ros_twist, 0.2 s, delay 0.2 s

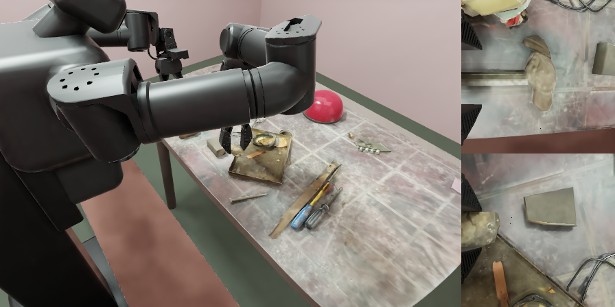R 363 -96 82, 0 0 -100, 96 -28 0, 41. L 342 239 69, -8 -34 -94, -100 2 7, 61. Camera -67 -641 707, 44 58 -68, 80 -60 0

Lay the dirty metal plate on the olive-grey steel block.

right_twist: {linear: {x: -0.015, y: 0.017, z: -0.005}, angular: {x: -0.01, y: -0.01, z: 0.00}}
right_gripper: {position: 0.028}
left_twist: {linear: {x: 0.000, y: 0.000, z: 0.000}, angular: {x: 0.00, y: 0.00, z: 0.00}}
left_gripper: {position: 0.060}
